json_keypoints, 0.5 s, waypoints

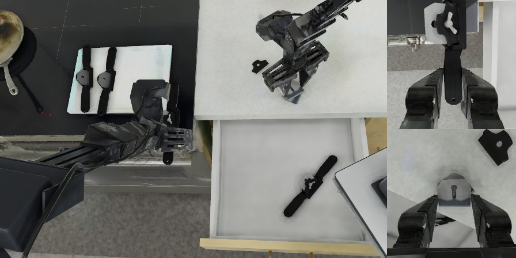R 326 -273 33, -1 0 -100, 6 -100 0, 44. L 321 55 77, 25 -14 -96, -49 -87 0, 24. Camera 2 3 850, 39 -2 -92, -42 -90 -16
{"right": {"points": [326.8, -273.7, 153.0, 323.9, -241.3, 33.1, 327.8, -305.2, 32.9]}, "left": {"points": [291.0, 72.5, 191.9, 310.5, 36.2, 77.1, 331.7, 74.3, 77.0]}}

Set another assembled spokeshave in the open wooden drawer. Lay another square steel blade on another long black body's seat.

{"right": {"points": [326.8, -273.7, 153.0, 324.1, -243.2, 33.1, 327.7, -303.4, 32.9]}, "left": {"points": [231.9, 58.1, 185.2, 249.7, 25.6, 70.0, 268.6, 51.4, 70.0]}}
